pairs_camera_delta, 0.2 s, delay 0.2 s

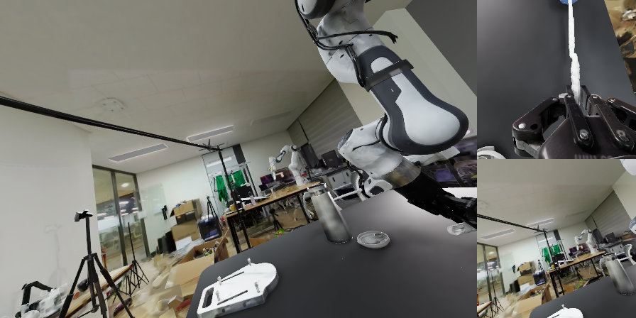R 576 160 334, 73 64 -24, -15 -20 -97, 16. Camera 330, -32 -92 21

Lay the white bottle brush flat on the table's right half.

position x=+35 y=+50 z=+62 rotation rx=+1.1 ry=-0.6 rz=-1.5 grip=-15
